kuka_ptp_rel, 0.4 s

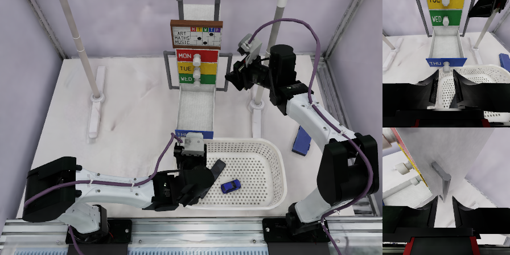R joints 14 89 68 3 -32 -16, 438 -119 253, 66 70 -27, 74 -67 9, 38. L joints -80 84 43 19 -74 -22, 217 10 189, 99 -7 -11, -7 -100 0, 36. Camera -175 0 944, 51 2 -86, 0 -100 -2

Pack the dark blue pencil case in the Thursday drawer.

R: PTP_REL {A1 -1.97, A2 -6.54, A3 -7.39, A4 0.55, A5 3.23, A6 1.89}
R: GRIP(38.0)
L: PTP_REL {A1 2.35, A2 -7.44, A3 0.31, A4 -3.85, A5 6.83, A6 5.04}
L: GRIP(36.3)
